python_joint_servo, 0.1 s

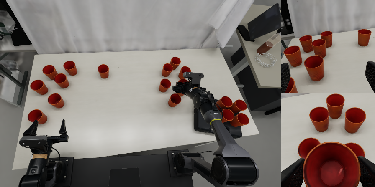R joints -8 77 -46 1 20 0, 362 -329 203, 71 -5 -71, -8 -100 -1, 68. L joints 0 -1 0 4 18 2, 180 305 201, 98 2 -21, 1 -100 -9, 100. Camera -1 2 865, 43 -13 -90, -7 -99 11
right.servo_j([-0.144, 1.337, -0.805, 0.013, 0.350, -0.009])
right.gripper.move(0.068)
left.servo_j([0.001, -0.015, -0.001, 0.067, 0.313, 0.029])
left.gripper.move(0.100)

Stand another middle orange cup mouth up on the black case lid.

right.servo_j([-0.345, 1.178, -0.703, -0.021, 0.422, 0.031])
right.gripper.move(0.027)
